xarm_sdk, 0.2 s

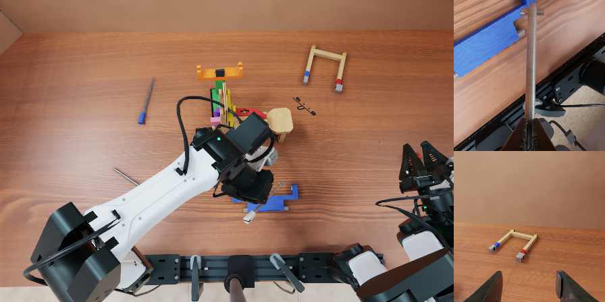R 256 -391 202, 99 13 -4, 13 -99 -1, 41. L 156 -52 146, -31 -49 -81, -30 -76 58, 6. Camera 62 30 787, 31 0 -95, -1 -100 0
right.set_servo_cartesian([255.8, -390.7, 202.3, -170.0, -87.8, -2.6])
right.set_gripper_position(368)
left.set_servo_cartesian([155.9, -51.9, 146.3, 144.5, 5.1, -25.0])
left.set_gripper_position(54)

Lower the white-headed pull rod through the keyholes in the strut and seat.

right.set_servo_cartesian([255.8, -390.8, 202.6, -170.2, -87.8, -2.4])
right.set_gripper_position(375)
left.set_servo_cartesian([143.2, -27.8, 161.3, 140.4, 14.8, -16.7])
left.set_gripper_position(0)
